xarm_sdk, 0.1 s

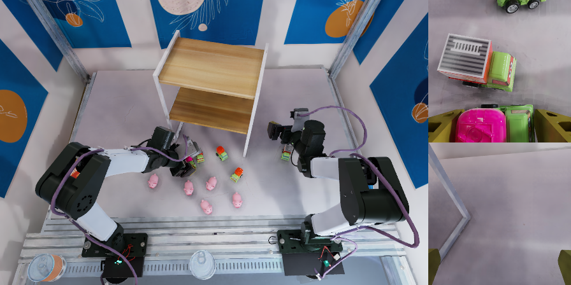R 395 -278 102, 90 19 -39, 13 -98 -16, 93. L 287 82 20, 25 -57 -78, -91 -41 1, 51. Camera -110 -11 850, 50 0 -87, -2 -100 -1
right.set_servo_cartesian([395.3, -277.6, 101.7, -157.6, -65.1, -12.8])
right.set_gripper_position(850)
left.set_servo_cartesian([287.0, 81.9, 20.3, 179.5, -38.9, -65.2])
left.set_gripper_position(467)

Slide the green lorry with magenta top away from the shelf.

right.set_servo_cartesian([395.4, -277.6, 101.8, -157.6, -65.1, -12.8])
left.set_servo_cartesian([285.5, 89.7, 38.8, 179.4, -39.0, -66.8])
left.set_gripper_position(419)
